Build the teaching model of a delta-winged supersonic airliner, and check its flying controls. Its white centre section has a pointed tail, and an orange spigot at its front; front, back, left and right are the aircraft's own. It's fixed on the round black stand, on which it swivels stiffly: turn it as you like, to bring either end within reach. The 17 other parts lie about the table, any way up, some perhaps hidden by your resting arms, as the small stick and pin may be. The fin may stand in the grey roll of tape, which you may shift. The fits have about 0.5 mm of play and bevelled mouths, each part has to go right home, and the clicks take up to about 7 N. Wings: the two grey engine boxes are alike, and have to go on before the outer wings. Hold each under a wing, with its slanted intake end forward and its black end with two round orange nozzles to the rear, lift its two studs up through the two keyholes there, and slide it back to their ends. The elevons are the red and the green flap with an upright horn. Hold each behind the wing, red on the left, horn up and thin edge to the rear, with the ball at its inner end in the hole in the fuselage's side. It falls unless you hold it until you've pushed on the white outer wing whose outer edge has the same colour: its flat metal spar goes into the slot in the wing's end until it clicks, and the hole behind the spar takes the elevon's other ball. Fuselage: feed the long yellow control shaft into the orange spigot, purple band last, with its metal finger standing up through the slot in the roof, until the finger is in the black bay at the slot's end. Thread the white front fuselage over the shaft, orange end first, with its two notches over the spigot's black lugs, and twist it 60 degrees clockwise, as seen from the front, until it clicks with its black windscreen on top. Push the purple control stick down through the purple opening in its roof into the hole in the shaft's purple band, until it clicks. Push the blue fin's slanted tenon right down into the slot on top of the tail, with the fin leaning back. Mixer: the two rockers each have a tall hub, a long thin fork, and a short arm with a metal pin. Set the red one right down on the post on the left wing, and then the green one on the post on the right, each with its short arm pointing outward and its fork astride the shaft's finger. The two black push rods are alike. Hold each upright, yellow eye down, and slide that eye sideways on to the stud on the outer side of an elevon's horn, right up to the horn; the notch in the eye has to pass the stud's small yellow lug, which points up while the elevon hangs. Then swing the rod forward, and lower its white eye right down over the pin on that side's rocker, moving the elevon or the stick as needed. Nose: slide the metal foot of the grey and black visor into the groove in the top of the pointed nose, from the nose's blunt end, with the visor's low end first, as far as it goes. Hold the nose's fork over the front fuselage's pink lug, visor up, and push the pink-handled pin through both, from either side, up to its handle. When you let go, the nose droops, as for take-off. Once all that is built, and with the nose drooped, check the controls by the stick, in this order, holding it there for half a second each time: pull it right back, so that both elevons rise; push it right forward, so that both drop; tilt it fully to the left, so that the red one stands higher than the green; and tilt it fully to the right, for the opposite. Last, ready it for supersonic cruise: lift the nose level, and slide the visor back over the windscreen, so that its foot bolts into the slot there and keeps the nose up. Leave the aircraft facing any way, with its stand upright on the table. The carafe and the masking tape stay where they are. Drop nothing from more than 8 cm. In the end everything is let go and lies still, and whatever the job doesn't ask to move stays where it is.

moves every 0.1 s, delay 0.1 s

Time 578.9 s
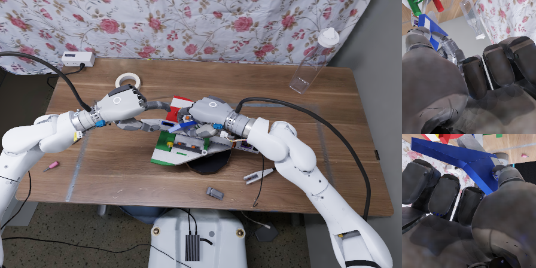C565 R485664335441581501534526410009e595665246 L468657340556578528548442565050e381642239

R456505525487522509493 L462534551487479496500
R457504522488522509493 L463534550487479495500
R459503522489523509493 L463534549487479494500
R463505517489522508493 L474532542490483495500
R467506514490520506493 L484533536492487496500
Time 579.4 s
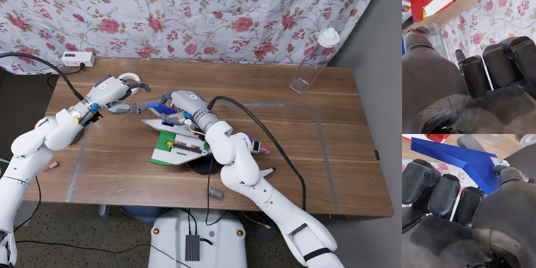C565 R468667349433573513490509401009e571674251 L450672365553579531516455588050e385648242

R477512508494515504493 L502531524495493498500
R486516504496510502493 L512529515498498500500
R497520501497505500493 L514520508
R501517499 L509513506
R503509500 L503506503
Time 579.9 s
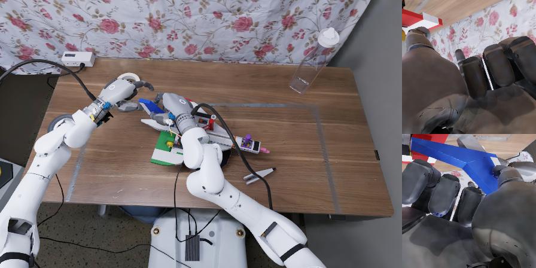C565 R462674352433572519474502403009e557676252 L454684373552580530511459590050e391654246

R503505500 L501502501
R503500502
R502500501
R502500501
R502500501
R502500501
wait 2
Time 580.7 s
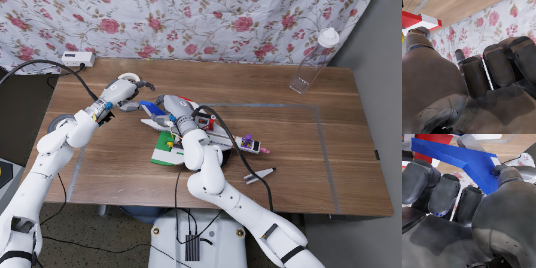C565 R463675352433572519474501404009e557676251 L454685373552580530511459590050e392654247

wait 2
R501501500500501500493
R503503500500502500493
R502504499
R501504498
R502506498
